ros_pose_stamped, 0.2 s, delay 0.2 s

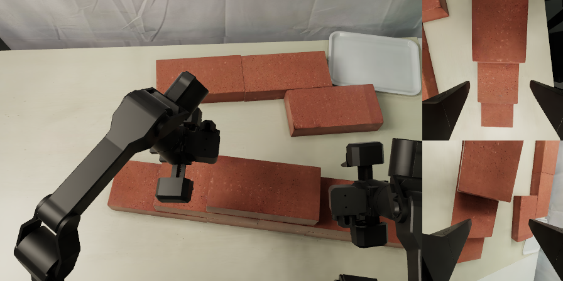R 208 -304 213, 45 14 -88, 89 1 46, 86. L 275 1 216, -3 -28 -96, -98 18 -2, 86. Camera -13 -17 975, 41 -3 -91, -7 -100 0
right_pose: {position: {x: 0.2077, y: -0.3038, z: 0.2129}, orientation: {x: 0.670, y: 0.701, z: 0.214, w: 0.116}}
right_gripper: {position: 0.0856}
left_pose: {position: {x: 0.2749, y: 0.0014, z: 0.2164}, orientation: {x: 0.633, y: -0.761, z: 0.100, w: 0.105}}
left_gripper: {position: 0.0860}

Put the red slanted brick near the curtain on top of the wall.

finished: true
